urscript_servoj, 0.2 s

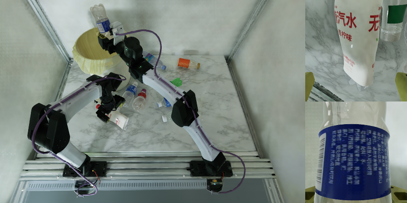R joints 46 143 142 15 0 1, 513 187 393, 70 67 24, 69 -72 -1, 52. L joints -23 95 72 -68 2 -80, 262 180 104, -3 -3 -100, 83 -56 -1, 91. Camera -110 -9 851, 51 -1 -86, -1 -100 1
servoj([0.8033, 2.4967, 2.4747, 0.2700, -0.0040, 0.0178]) # right
rq_move(111) # right
servoj([-0.4021, 1.6507, 1.2561, -1.1810, 0.0291, -1.4029]) # left
rq_move(4) # left

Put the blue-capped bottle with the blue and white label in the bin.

servoj([0.8036, 2.5102, 2.4859, 0.2634, -0.0102, 0.0181]) # right
rq_move(221) # right
rq_move(0) # left
